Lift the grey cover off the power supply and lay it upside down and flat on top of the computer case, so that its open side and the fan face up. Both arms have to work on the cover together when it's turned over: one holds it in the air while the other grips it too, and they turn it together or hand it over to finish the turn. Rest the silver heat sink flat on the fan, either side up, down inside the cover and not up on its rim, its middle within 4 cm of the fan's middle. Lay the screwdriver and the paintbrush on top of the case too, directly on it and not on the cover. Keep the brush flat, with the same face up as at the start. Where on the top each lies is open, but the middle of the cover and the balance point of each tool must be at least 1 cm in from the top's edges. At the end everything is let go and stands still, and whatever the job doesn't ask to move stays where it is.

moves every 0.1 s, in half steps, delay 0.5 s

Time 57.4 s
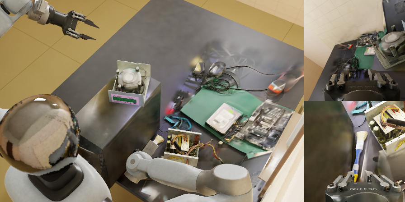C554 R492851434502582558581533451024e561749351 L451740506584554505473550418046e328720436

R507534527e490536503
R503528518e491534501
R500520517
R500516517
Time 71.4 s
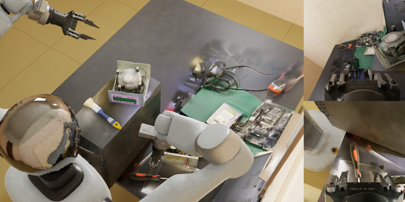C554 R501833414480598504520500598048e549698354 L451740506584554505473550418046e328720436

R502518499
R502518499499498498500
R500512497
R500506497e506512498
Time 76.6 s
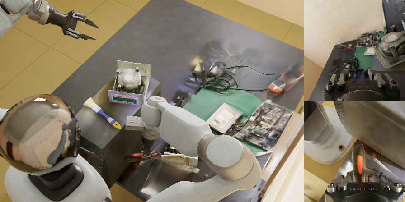C554 R492806409484599499502501600027e551694343 L451740506584554505473550418046e328720436

R449398515504500512490
R431414528506504518490e471470494
R417428536505508521490e469472508
R427456536503510518490
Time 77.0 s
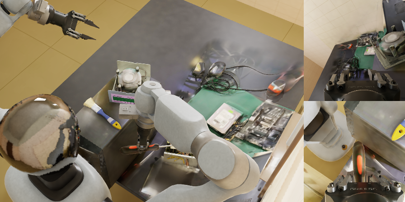C554 R489783406485599499499501600027e545682335 L451740506584554505473550418046e328720436

R433474537503510515490
R435484533501510514490e477488526
R459490518501506509490e471478511
R463498524502508506490
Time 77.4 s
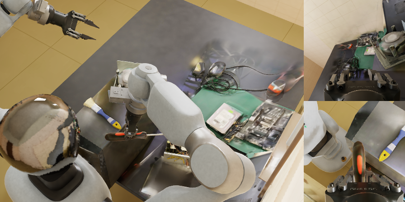C554 R475766409472596501501499600027e541677334 L451740506584554505473550418046e328720436

R448500530501512509490
R435502533501512512490
R458500521500506507490e469482515
R459510522500508507490e463478517
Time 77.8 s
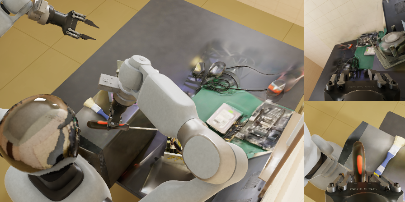C554 R463761415463593505508498600027e537675338 L451740506584554505473550418046e328720436

R453516534502514506490
R451520528499512506490
R458530521499508506490
R465540520501508504490e472496530
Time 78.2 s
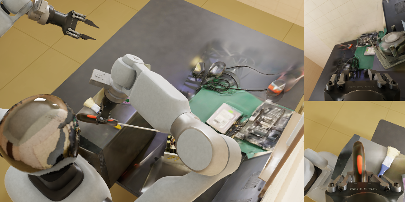C554 R452761420456590507515499599027e533674343 L451740506584554505473550418046e328720436

R479550508e475494523
R497554500
R502544499
R500538497
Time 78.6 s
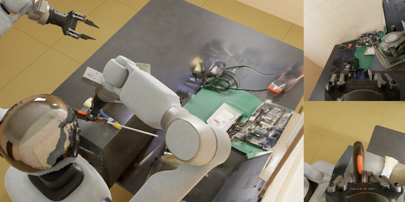C554 R443765426453588513524499597027e528672347 L451740506584554505473550418046e328720436

R500530500
R499526498
R499522498
R500520497
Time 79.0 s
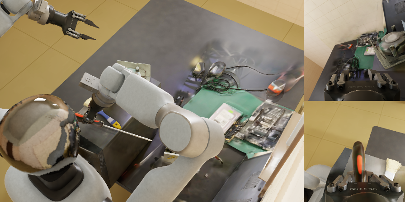C554 R441774427453587514526499597027e526673352 L451740506584554505473550418046e328720436

R500514497497500500523
R502510499497500500523
R502508499499500498520
R503504500500500500506
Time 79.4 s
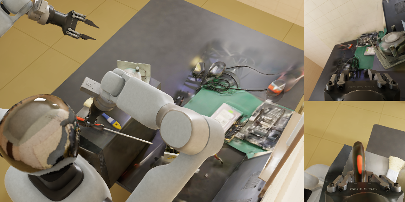C554 R440778427453587514526499597027e527674354 L451740506584554505473550418046e328720436

R503504500
hold
hold
R503480500
